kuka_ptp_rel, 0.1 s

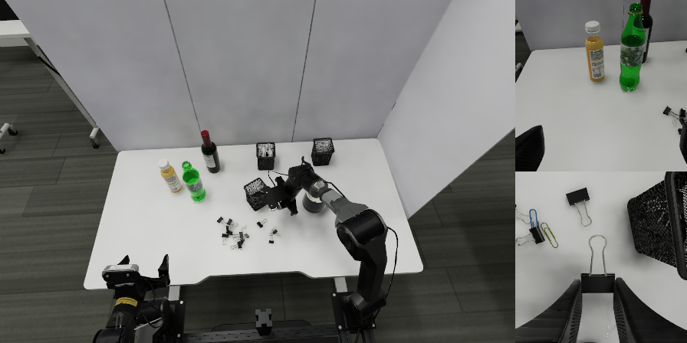R joints 27 113 -80 13 56 -91, 344 -88 102, 1 26 -97, 94 32 10, 23. L joints 4 -1 -29 -4 60 5, 114 299 269, 89 1 -46, -1 -100 -4, 99. Camera -95 -14 1040, 53 0 -85, -3 -100 -2

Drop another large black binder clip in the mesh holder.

R: PTP_REL {A1 1.51, A2 0.74, A3 -2.12, A4 -2.46, A5 -1.14, A6 0.79}
R: GRIP(3.4)
